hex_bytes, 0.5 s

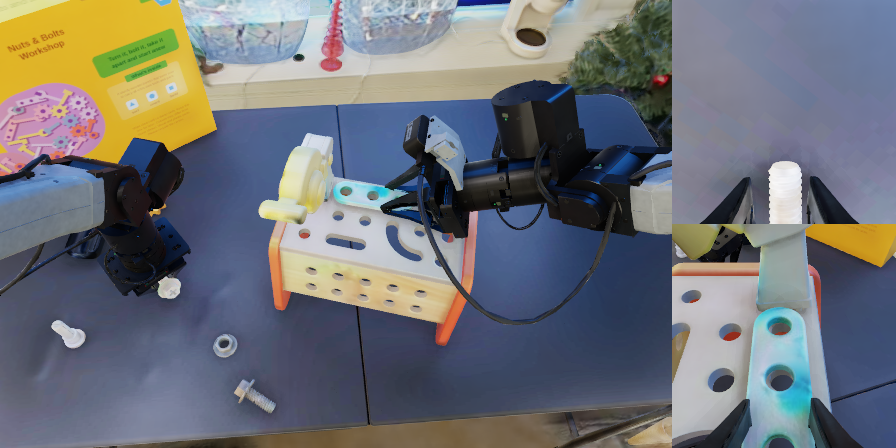R 78 464 351, -85 48 20, 21 -3 98, 30. L -258 616 313, -9 99 8, 74 1 68, 29. Camera 631, 1 83 56, 100 -1 0

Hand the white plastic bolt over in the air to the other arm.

8128257D980080080057B8088117847E57FD802FE9
